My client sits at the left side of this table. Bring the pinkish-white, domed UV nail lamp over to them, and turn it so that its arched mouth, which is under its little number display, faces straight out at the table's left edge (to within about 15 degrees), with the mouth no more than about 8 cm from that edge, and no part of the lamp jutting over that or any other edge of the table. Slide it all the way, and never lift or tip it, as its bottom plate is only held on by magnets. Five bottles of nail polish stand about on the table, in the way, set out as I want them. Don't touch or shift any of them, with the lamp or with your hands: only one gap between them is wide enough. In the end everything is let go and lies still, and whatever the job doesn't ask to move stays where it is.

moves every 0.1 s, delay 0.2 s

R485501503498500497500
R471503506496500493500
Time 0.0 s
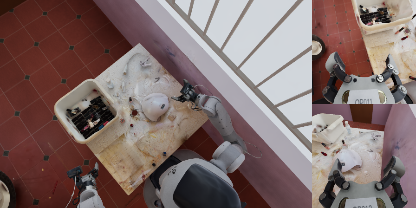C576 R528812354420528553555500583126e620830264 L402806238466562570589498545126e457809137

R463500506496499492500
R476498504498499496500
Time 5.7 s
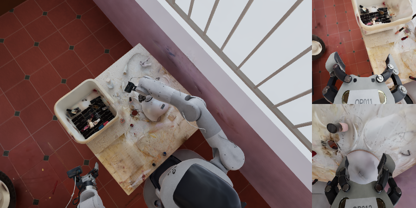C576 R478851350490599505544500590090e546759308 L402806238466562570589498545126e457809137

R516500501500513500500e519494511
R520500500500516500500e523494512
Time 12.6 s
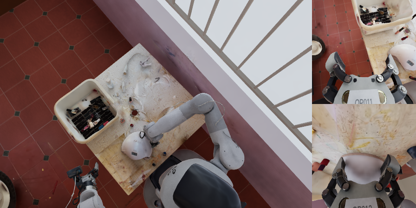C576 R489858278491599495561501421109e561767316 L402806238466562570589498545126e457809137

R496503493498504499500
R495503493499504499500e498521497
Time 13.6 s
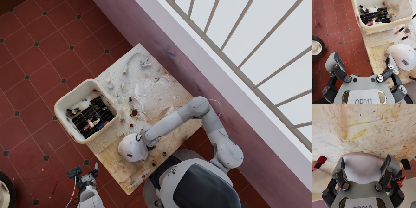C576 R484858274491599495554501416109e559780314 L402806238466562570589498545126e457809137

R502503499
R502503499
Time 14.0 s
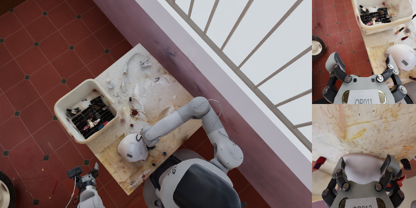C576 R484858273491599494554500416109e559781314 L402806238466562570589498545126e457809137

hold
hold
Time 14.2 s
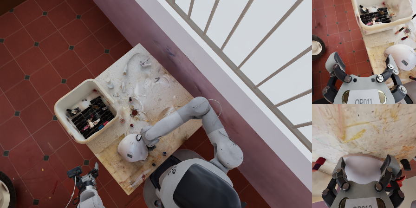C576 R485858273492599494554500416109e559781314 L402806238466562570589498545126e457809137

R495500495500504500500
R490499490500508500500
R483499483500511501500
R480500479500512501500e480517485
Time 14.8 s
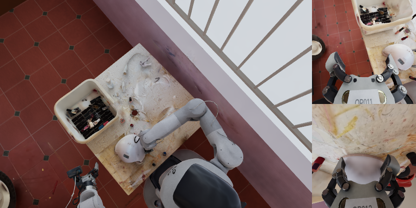C576 R480858269490599496543500410109e554783311 L402806238466562570589498545126e457809137

R474499479499514500500
R474499482500514500500
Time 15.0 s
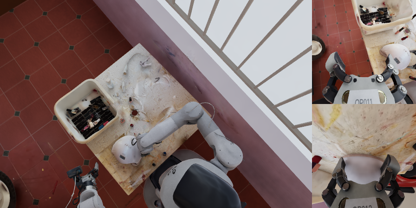C576 R477859266490599497536500407109e551787308 L402806238466562570589498545126e457809137

R475500485500513500500
R478500488500511500500e483509480
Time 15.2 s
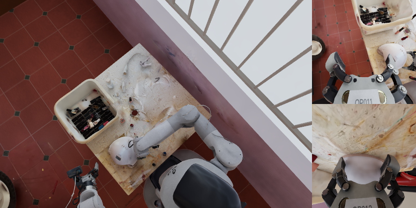C576 R472858261490599497526500403108e545788304 L402806238466562570589498545126e457809137

R482500491500509500500e487508483
R490500494500506500500
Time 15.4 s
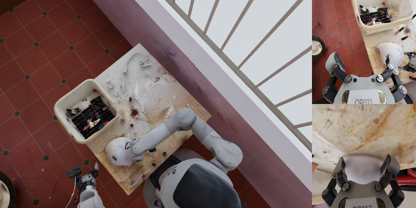C576 R466858257490599499515500401108e540789299 L402806238466562570589498545126e457809137

R491499496500504500500
R490500497500505500500
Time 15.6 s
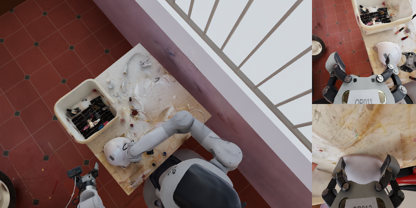C576 R463858256490599499510500400108e538790296 L402806238466562570589498545126e457809137

R490500497500505501500
R491500497500504501500
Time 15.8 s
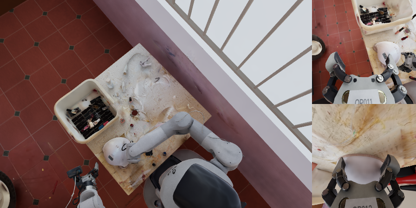C576 R461858255490600499506500400108e536790294 L402806238466562570589498545126e457809137

R492499498500503500500
R492499498500503500500
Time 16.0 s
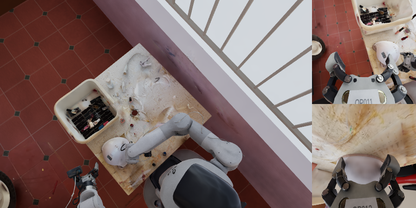C576 R459858254490599499503500400108e535790293 L402806238466562570589498545126e457809137

R492499497500504500500
R494500498500503500500
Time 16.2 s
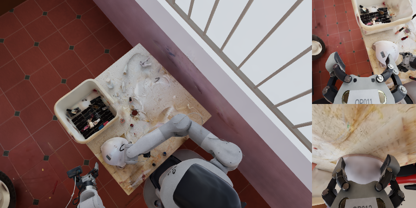C576 R458858254490599500501500400108e534790292 L402806238466562570589498545126e457809137

R497500499
hold
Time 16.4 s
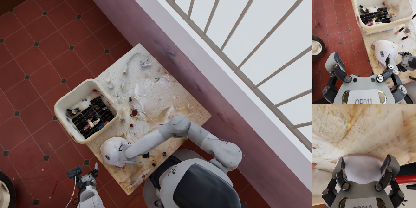C576 R457858253490599500498500400108e533790290 L402806238466562570589498545126e457809137

hold
hold
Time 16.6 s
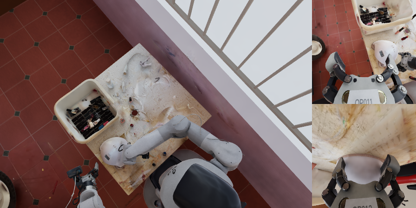C576 R456858253490600500498500400108e533790290 L402806238466562570589498545126e457809137

hold
R507487506501497502506
R516474513502493503506
R520466518503490504509
R520465518503490505506
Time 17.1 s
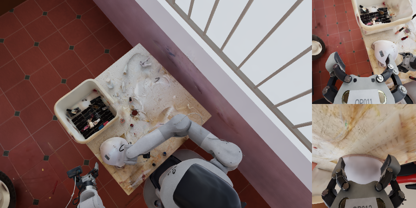C576 R458858253490599500500499400110e534790291 L402806238466562570589498545126e457809137

R520466517503490504510
R520466517503490504507
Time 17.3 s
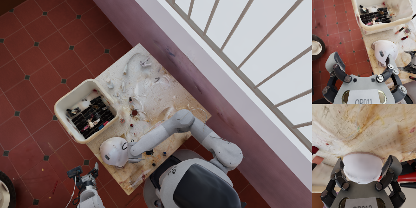C576 R462851257487599500506501400116e538787297 L402806238466562570589498545126e457809137

R511478511502494503500
R503491505
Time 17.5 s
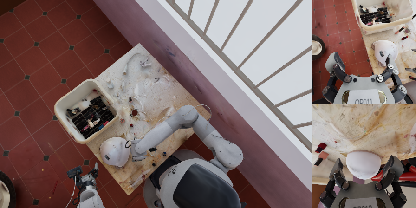C576 R467844261484599501515504401123e543784304 L402806238466562570589498545126e457809137

R501497501
R500497501
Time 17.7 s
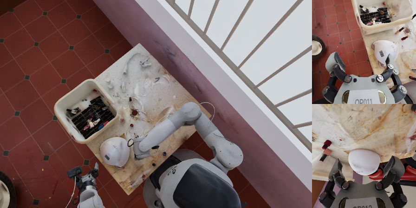C576 R469840262482598501518505402125e546782306 L402806238466562570589498545126e457809137

R500497502
R500498502
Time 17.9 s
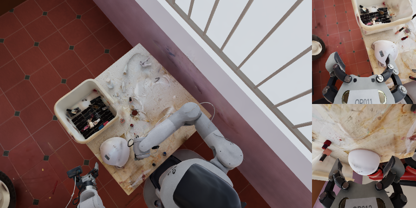C576 R469840262482598501518505402125e546782306 L402806238466562570589498545126e457809137

hold
hold
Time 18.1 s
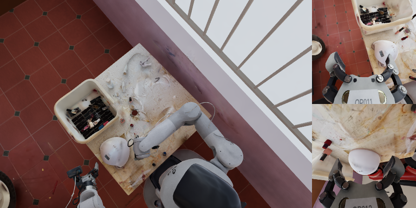C576 R469840262482598502518505402125e546782306 L402806238466562570589498545126e457809137

hold
hold
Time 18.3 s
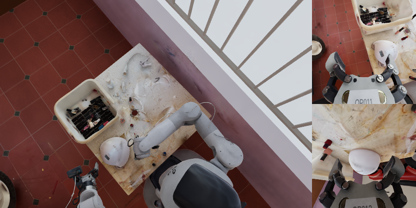C576 R469840263482598502518505402125e546782306 L402806238466562570589498545126e457809137

hold
hold
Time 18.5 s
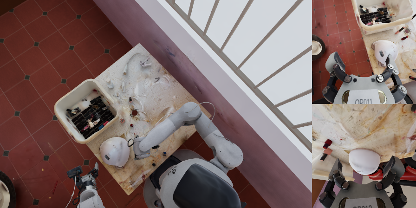C576 R469840263482598502518505402125e546781306 L402806238466562570589498545126e457809137

hold
hold
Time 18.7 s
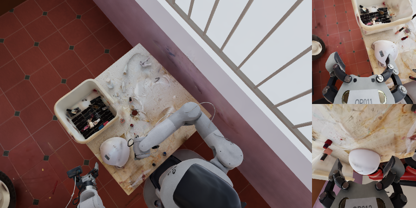C576 R469840263482598502518505402125e546781306 L402806238466562570589498545126e457809137

hold
hold
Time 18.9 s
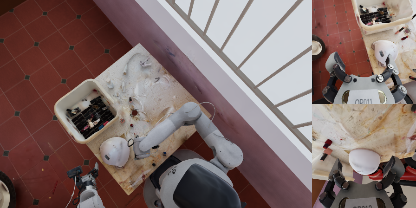C576 R469840263482598502518505402125e546781306 L402806238466562570589498545126e457809137

hold
hold
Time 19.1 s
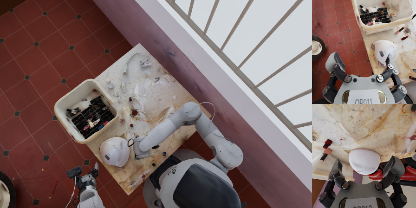C576 R469840263482598502518505402125e546781306 L402806238466562570589498545126e457809137

hold
hold
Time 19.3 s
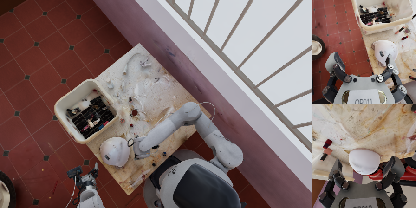C576 R469840263482598502518505402125e546781306 L402806238466562570589498545126e457809137

done
